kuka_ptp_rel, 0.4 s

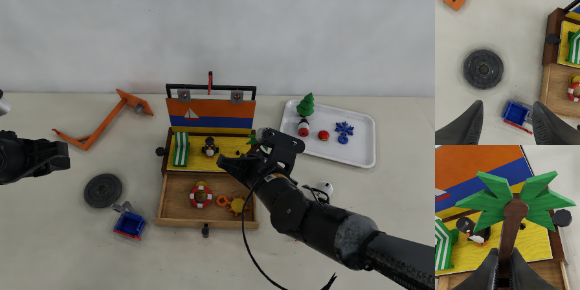R joints 38 100 -50 56 -18 -10, 398 -69 145, 77 26 -59, -3 -90 -44, 9. L joints 1 75 -61 -12 54 -4, 318 274 236, 44 -15 -88, 13 -96 23, 42. Camera 91 -20 628, 58 2 -81, 4 -100 0

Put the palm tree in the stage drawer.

R: PTP_REL {A1 -4.46, A2 -4.28, A3 -0.74, A4 4.57, A5 16.16, A6 3.91}
R: GRIP(1.8)
L: GRIP(43.4)
